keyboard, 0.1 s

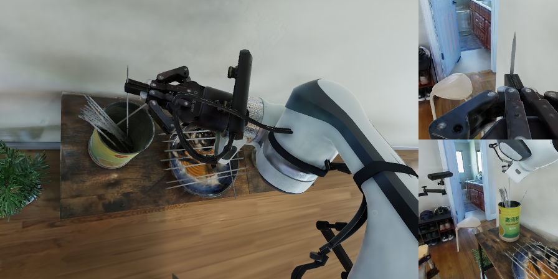R 72 382 192, -96 22 17, 18 3 98, 3. Camera 769, 47 84 27, 87 -49 0

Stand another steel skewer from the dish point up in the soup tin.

> d2 f16 x3
